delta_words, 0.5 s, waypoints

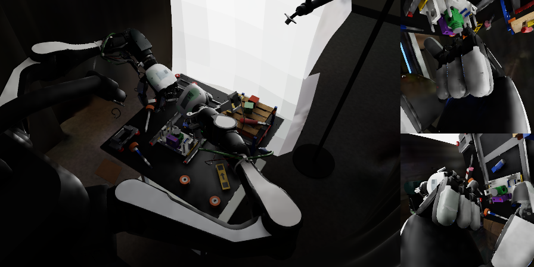R 6 721 680, -6 96 29, 60 26 -75, 64, tips 34 114 72, 36 26 79, 23 74 6, 39 72 -7, 54 70 -19. L -175 786 783, -45 63 -63, 84 7 -53, 30, tips 36 -102 74, 36 -46 77, 19 -74 13, 34 -73 -1, 49 -73 -14. Camera 899, 0 77 64, 100 0 0

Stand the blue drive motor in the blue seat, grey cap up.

R left 9 up 13 away 26 tipnear 4 cw 14 tipleft 14 close 16t501496500i501505499 L right 2 away 2 ccw 1 tipright 1 open 6t500500500i500499500l500500500
